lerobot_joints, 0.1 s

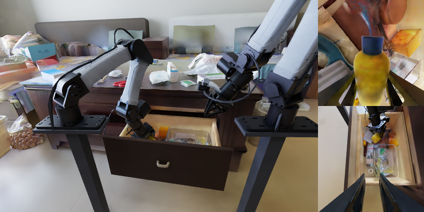R joints 28 80 12 -1 -28 -49, 144 -145 494, 7 56 -82, 99 -13 0, 33. L joints -36 162 44 53 6 -78, 238 109 265, 27 -34 -90, 58 -69 43, 55. Camera -408 1 801, 89 7 -45, 6 -100 -3
{"right_j1.pos": 27.8, "right_j2.pos": 79.7, "right_j3.pos": 12.3, "right_j4.pos": -1.1, "right_j5.pos": -27.8, "right_j6.pos": -49.2, "right_grip.pos": 33, "left_j1.pos": -36.4, "left_j2.pos": 161.8, "left_j3.pos": 43.7, "left_j4.pos": 52.8, "left_j5.pos": 6.4, "left_j6.pos": -78.0, "left_grip.pos": 56}

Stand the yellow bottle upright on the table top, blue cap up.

{"right_j1.pos": 27.8, "right_j2.pos": 79.7, "right_j3.pos": 12.3, "right_j4.pos": -1.1, "right_j5.pos": -27.8, "right_j6.pos": -49.2, "right_grip.pos": 34, "left_j1.pos": -38.1, "left_j2.pos": 147.6, "left_j3.pos": 32.0, "left_j4.pos": 54.6, "left_j5.pos": 5.1, "left_j6.pos": -79.7, "left_grip.pos": 44}
